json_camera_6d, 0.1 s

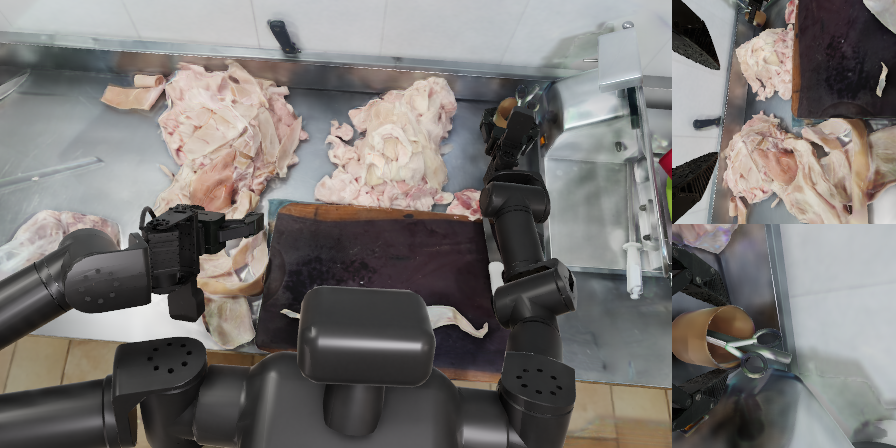R 436 -273 1374, 32 -65 69, 93 34 -12, 75. L -184 -29 997, 22 -29 93, -97 -11 20, 95. Camera 1250, 1 -36 -93
{"right": {"position": [0.436, -0.273, 1.374], "rotation": [0.157, -0.678, -0.718, 0.933, 0.340, -0.116], "gripper": 0.075}, "left": {"position": [-0.184, -0.029, 0.997], "rotation": [-0.043, 0.952, 0.303, -0.974, -0.108, 0.200], "gripper": 0.095}}

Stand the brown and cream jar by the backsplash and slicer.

{"right": {"position": [0.435, -0.273, 1.378], "rotation": [0.156, -0.677, -0.719, 0.934, 0.337, -0.115], "gripper": 0.063}, "left": {"position": [-0.184, -0.029, 0.997], "rotation": [-0.042, 0.952, 0.304, -0.974, -0.107, 0.199], "gripper": 0.094}}
